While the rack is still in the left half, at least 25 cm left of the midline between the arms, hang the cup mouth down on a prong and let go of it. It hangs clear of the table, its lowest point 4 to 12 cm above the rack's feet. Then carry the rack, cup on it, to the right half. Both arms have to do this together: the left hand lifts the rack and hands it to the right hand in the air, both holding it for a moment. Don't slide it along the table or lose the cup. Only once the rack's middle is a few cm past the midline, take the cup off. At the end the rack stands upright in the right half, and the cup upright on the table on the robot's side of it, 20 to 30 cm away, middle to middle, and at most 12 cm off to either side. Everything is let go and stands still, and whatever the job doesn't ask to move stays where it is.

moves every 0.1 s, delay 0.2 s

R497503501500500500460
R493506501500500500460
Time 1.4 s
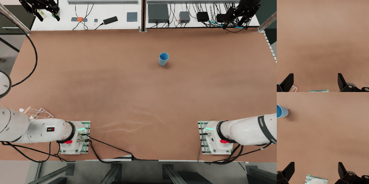C571 R623623384501599484598502520088e636565279 L383613391501599489600499498087e377567284

R477520504501502499460
R461533507503503499472
R442550510504505499487
R430560510504506498500
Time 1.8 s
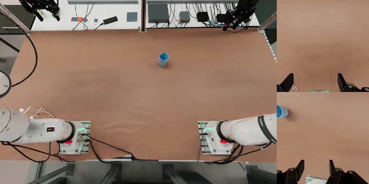C571 R620626386501599485598502520045e635565280 L383613391501599489600499498087e377567284

R425565510504506498500
R425567510504507498500
R427566512504507498500
R429564513505507498500
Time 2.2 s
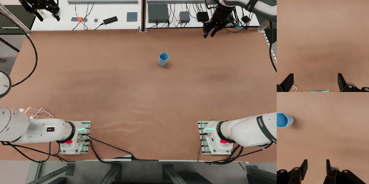C571 R598645389502599489599499515042e630567283 L383613391501599489600499498087e377567284

R430563514505507498500
R430563515505507497500
R430563516505507497500
R430563517506507496500
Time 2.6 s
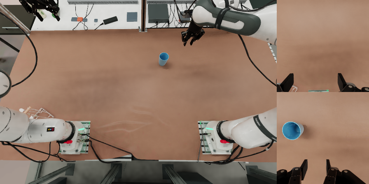C571 R575665392502600492600498509042e623572291 L383613391501599489600499498087e377567284

R430560520506507496500
R431558521506506497500
R441547521505505497500
R452538520504504498500
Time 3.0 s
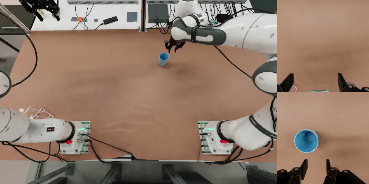C571 R555685394504600496600496502042e613580300 L383613391501599489600499498087e377567284

R470521517504504498500
R483509515503503499500
R493499512503502499500
R497494509503502499500
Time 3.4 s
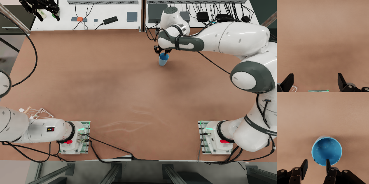C571 R543696397505600498600495500042e606588306 L383613391501599489600499498087e377567284

R499494507502501499500
R500495505502501498500
R500496504
R500497504
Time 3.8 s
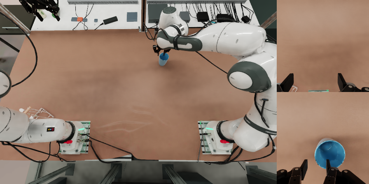C571 R542696398505600498600495499042e605590307 L383613391501599489600499498087e377567284

R500497503
hold
hold
hold
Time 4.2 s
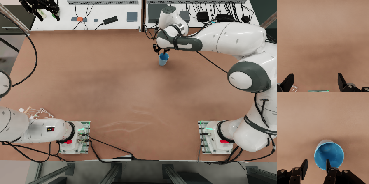C571 R542695399506600500600494499042e605590307 L383613391501599489600499498087e377567284

hold
hold
hold
hold
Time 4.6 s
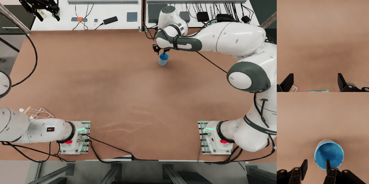C571 R542695399507600500600493498042e605590307 L383613391501599489600499498087e377567284

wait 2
R500504500
R499508500
R498521501
R497533502
R496538503
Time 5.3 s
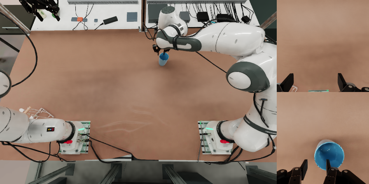C571 R542696399507600499600493499042e604591307 L383613391501599489600499498087e377567284

R496539504
R497528504
R497517503
R498506503
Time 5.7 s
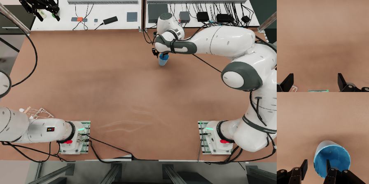C571 R542707398508600498600492499042e603595310 L383613391501599489600499498087e377567284

R498500504
R498498504
R498498503
R498499503
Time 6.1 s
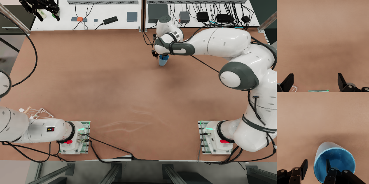C571 R542709399508600498600492499042e602596310 L383613391501599489600499498087e377567284

R499499502
hold
hold
hold
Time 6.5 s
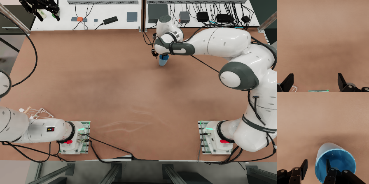C571 R541709400507600499600493499042e602596310 L383613391501599489600499498087e377567284

R502500498
R502500498
R502500498
R502499499
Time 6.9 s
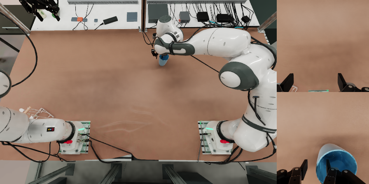C571 R541709400507600500600493499042e602596310 L383613391501599489600499498087e377567284

R502498499
R501498499
R501498499
R500498499
hold
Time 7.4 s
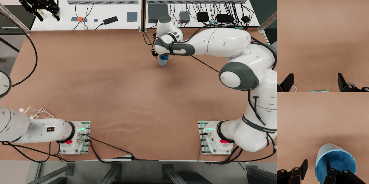C571 R541709400507600500600493498042e602596310 L383613391501599489600499498087e377567284

hold
hold
hold
hold
